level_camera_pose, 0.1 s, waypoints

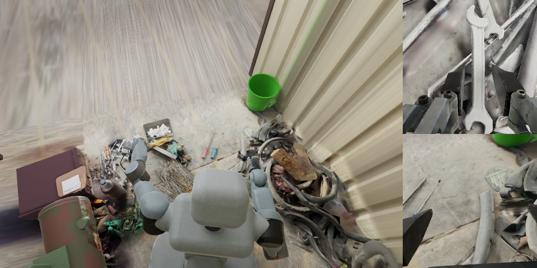R 340 1392 635, -1 57 82, 100 -2 3, 101. L -501 1604 657, -45 89 5, 13 0 99, 29. Camera 1625, 2 88 48, 100 -2 0
R585848409499557582600498503101 L375901414455589505513500599029

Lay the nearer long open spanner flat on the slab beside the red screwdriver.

L375902414455589506513500599000
